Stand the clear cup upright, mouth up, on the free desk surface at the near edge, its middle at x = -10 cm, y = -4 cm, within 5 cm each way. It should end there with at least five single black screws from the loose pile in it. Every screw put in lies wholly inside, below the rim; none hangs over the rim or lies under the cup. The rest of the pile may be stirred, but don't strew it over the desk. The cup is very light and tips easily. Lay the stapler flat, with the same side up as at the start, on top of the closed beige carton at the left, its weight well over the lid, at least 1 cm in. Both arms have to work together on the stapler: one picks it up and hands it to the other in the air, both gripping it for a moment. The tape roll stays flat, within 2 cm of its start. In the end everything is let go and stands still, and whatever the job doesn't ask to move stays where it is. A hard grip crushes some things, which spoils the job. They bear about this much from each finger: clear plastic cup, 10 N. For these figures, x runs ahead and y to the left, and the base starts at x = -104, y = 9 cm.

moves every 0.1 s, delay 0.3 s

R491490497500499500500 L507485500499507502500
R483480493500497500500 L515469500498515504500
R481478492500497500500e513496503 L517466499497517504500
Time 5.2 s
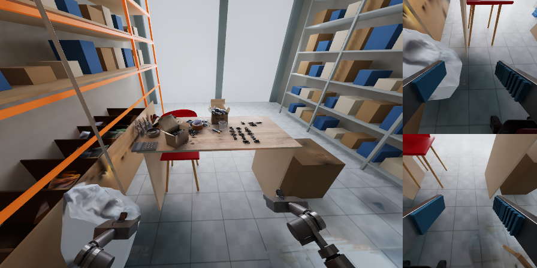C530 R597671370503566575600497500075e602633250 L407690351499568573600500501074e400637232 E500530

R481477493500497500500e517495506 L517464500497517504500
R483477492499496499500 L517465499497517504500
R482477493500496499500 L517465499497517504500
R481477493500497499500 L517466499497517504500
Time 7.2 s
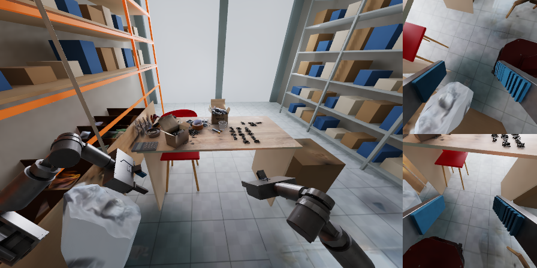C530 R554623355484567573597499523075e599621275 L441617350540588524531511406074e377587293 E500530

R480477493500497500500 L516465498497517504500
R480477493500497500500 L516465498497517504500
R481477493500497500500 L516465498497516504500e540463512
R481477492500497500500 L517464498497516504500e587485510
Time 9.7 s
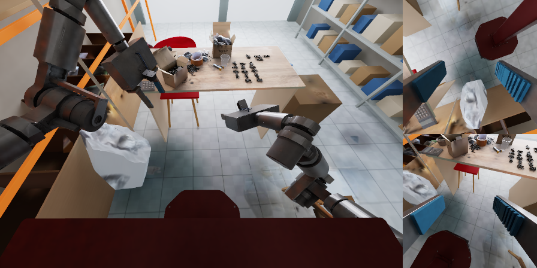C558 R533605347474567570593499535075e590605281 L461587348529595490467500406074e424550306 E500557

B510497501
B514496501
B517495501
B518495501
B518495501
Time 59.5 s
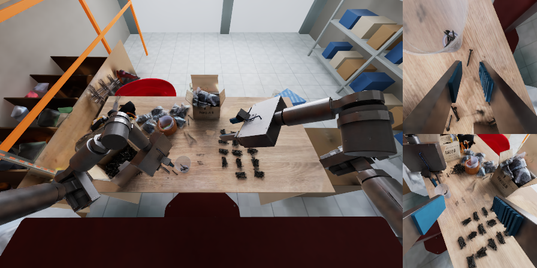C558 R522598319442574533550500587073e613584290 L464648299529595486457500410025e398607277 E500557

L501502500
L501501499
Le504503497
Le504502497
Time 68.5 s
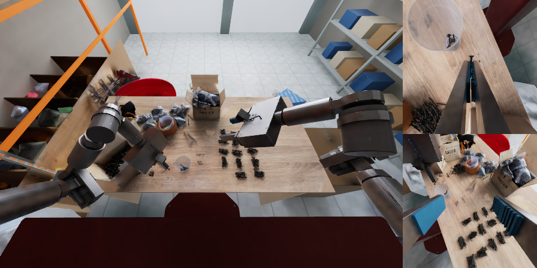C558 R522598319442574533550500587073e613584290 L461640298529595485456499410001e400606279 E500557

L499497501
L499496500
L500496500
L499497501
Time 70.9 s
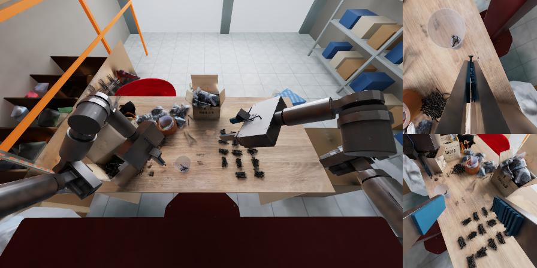C558 R522598319442574533550500587073e613584290 L459632300529595485456499410001e398601283 E500557

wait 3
L513500502500499501500e509496505
L540502505501496505500e531487516
L558503506504495508500e547480521
L546501505505497507500e539481515
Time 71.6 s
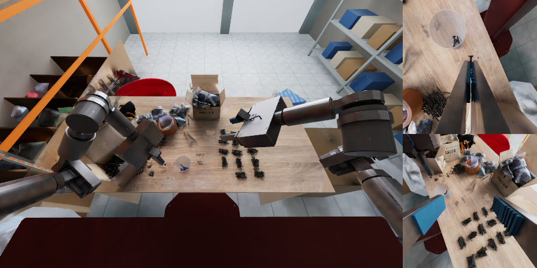C558 R522598319442574533550500587073e613584290 L460631300528595485457499410001e402599286 E500557

L520499503503499503500e517491506
L504499501
hold
hold
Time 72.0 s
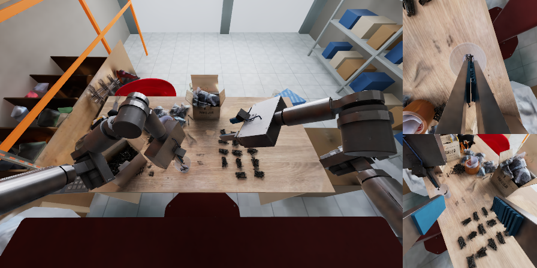C558 R522598318442574533550500587073e613584290 L479632302520597491462500408001e413594291 E500557

hold
L500505500
L500511500
L500513500
L500514500e505514489
L501514500e507515487
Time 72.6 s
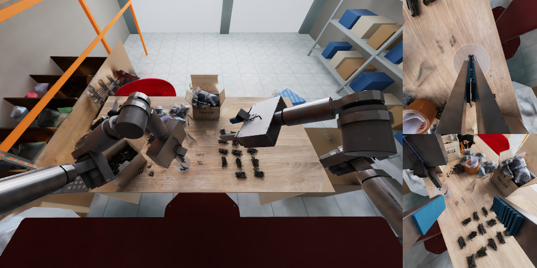C558 R522598319442574533550500587073e613584290 L479634303521597492463500407001e414595290 E500557

L501509499
L500508500
L500512500
L500514500e503511489
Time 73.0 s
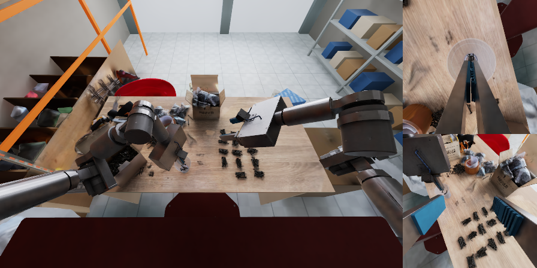C558 R522598319442574533550500587073e613584290 L478640303520598492462500407001e415599286 E500557

L500514500e505512488
L500514498
L500508499
L500502500500500500514
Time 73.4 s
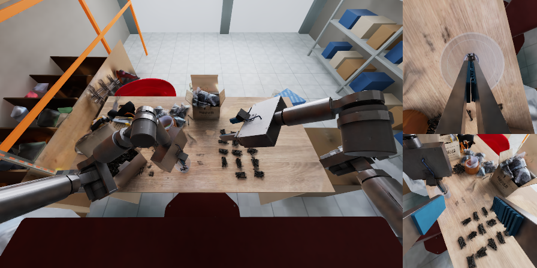C558 R522598319442574533550500587073e613584290 L478645303520598492462500407001e415602284 E500557

L500500500500500500512
hold
hold
hold
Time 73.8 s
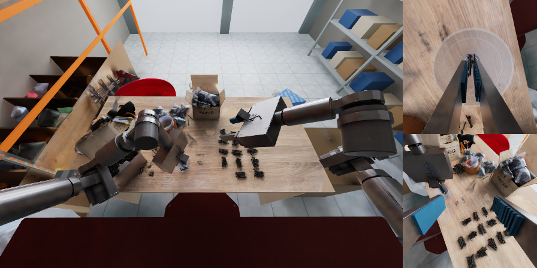C558 R522598319442574533550500587073e613584290 L479647303521598492463500407013e415604282 E500557

hold
L500476500
L500453500
L497459505500500500532
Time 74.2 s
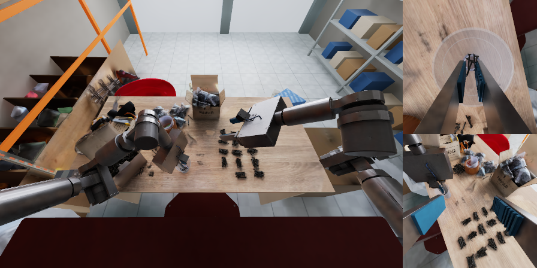C558 R522598319442574533550500587073e613584290 L479647303521598492463500407013e416603283 E500557

L491473509500500500532
L490476511500500500511
L491476511
L495486506
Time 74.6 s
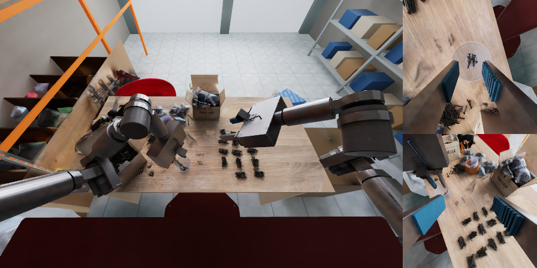C558 R522598319442574533550500587073e613584290 L477632304520598491462499407045e418597288 E500557

L499496501
hold
hold
hold
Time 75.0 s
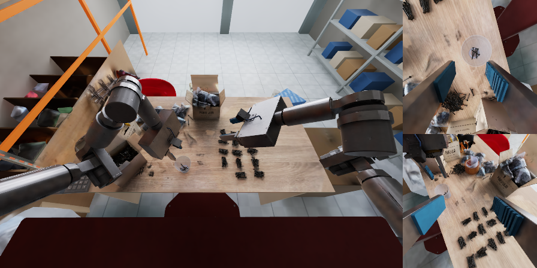C558 R522598319442574533550500587073e613584290 L474625308520598492463500407045e418593291 E500557

hold
hold
hold
hold
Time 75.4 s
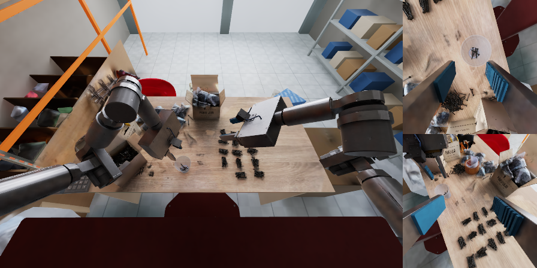C558 R522598319442574533550500587073e613584290 L474625308520598492463500407045e418593291 E500557

hold
hold
hold
hold
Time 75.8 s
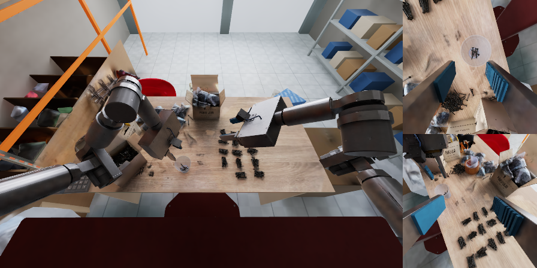C558 R522598319442574533550500587073e613584290 L474625308520598492463500407045e418593291 E500557

hold
hold
hold
hold
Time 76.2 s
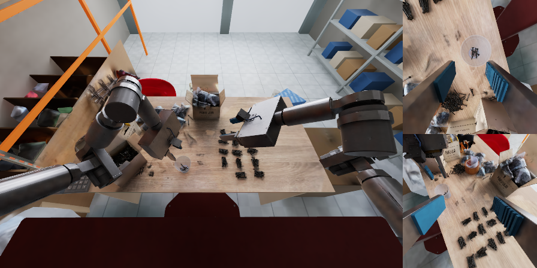C558 R522598319442574533550500587073e613584290 L474625308520598492463500407045e418593291 E500557

done
